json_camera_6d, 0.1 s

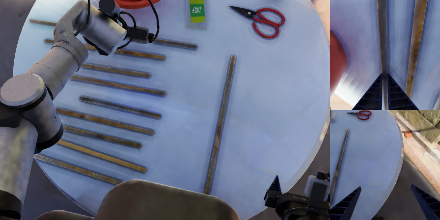R 316 173 998, 15 -53 84, 98 20 -4, 103. L -150 -215 1200, 5 -11 99, -16 98 12, 11. Camera 1143, 0 -21 -98
{"right": {"position": [0.316, 0.173, 0.998], "rotation": [0.146, -0.825, -0.546, 0.978, 0.203, -0.045], "gripper": 0.103}, "left": {"position": [-0.150, -0.215, 1.200], "rotation": [0.986, 0.165, -0.031, -0.161, 0.980, 0.117], "gripper": 0.011}}

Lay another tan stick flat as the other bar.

{"right": {"position": [0.316, 0.173, 0.998], "rotation": [0.146, -0.825, -0.545, 0.978, 0.203, -0.045], "gripper": 0.103}, "left": {"position": [-0.151, -0.215, 1.201], "rotation": [0.986, 0.165, -0.030, -0.161, 0.980, 0.117], "gripper": 0.000}}
